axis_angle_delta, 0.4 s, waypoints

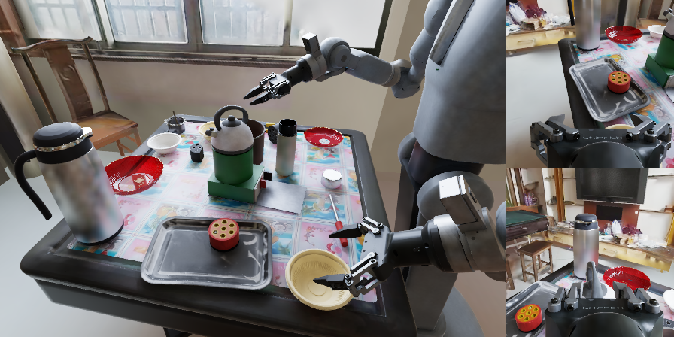R 514 -89 300, 78 53 -34, 56 -83 1, 45. L 296 341 192, 78 -21 -59, -26 -97 0, 102. Camera 352 675 599, 16 -81 -57, -98 -20 0

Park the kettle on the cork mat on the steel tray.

right position: 3.4 2.7 -1.8; rotation: 0.02 -0.01 1.00 3.7; gripper: 4.5
